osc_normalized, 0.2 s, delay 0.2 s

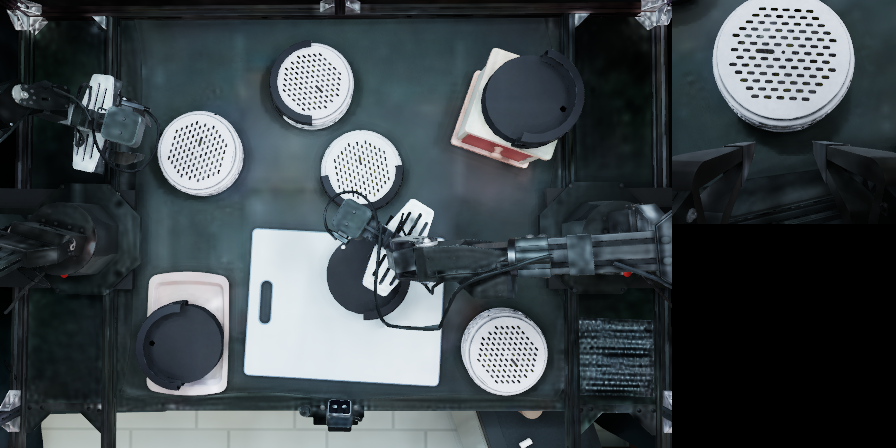R -4 -82 74, 10 15 -98, -85 52 -1, 19. L 175 343 76, -8 -40 -91, -98 21 -1, 49. Camera 2 -5 867, 3 1 -100, 0 -100 -1

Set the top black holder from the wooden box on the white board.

[-0.051, 0.057, -0.045, 0.000, 0.005, 0.012, 1.00, 0.000, 0.000, 0.000, 0.000, 0.000, 0.000, -0.62]
